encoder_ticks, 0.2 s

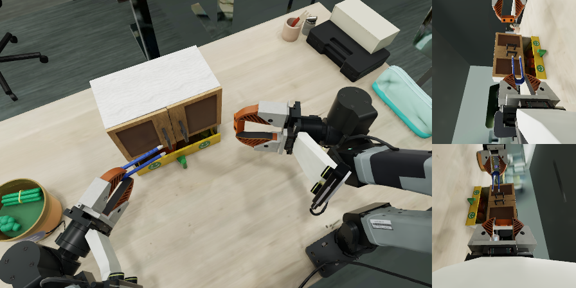R joints -10 73 14 52 -65 -92, 299 -126 184, 56 82 -5, 10 0 99, 53. L joints 11 97 14 78 64 90, 324 143 144, 61 -79 -4, -7 0 -100, 36. Camera 66 58 659, 41 -21 -89, -46 -89 0
1938,2882,2210,2638,1311,1005,53,2177,3153,2204,2940,2771,3076,36

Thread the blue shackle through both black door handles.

1938,2882,2210,2639,1311,1006,39,2178,3154,2204,2945,2753,3072,21
